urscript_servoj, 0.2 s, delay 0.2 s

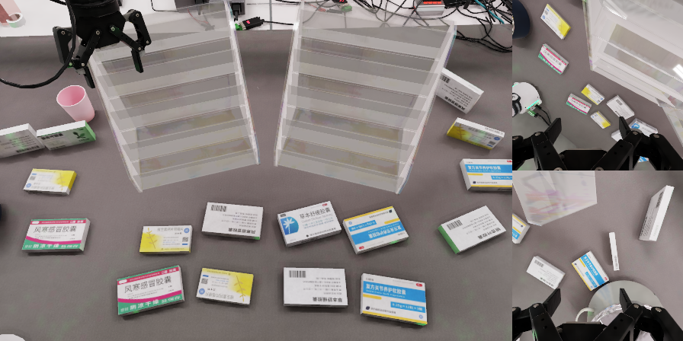R joints -3 -6 0 -135 1 126 -57, 470 -536 218, -6 3 -100, 81 -58 -7, 88. L joints -16 11 -8 -97 -9 88 -65, 454 269 332, -38 -3 -92, 62 -75 -23, 89. Camera -23 2 799, 52 3 -86, 0 -100 -4
servoj([-0.0483, -0.0982, 0.0068, -2.3610, 0.0258, 2.2072, -0.9932]) # right
rq_move(1) # right
servoj([-0.2812, 0.1873, -0.1427, -1.6996, -0.1539, 1.5374, -1.1369]) # left
rq_move(0) # left

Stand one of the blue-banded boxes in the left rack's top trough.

servoj([-0.0486, -0.0619, -0.0154, -2.5312, 0.0025, 2.4510, -1.2996]) # right
servoj([-0.3497, 0.2668, -0.1676, -1.6880, -0.2341, 1.5509, -1.4701]) # left
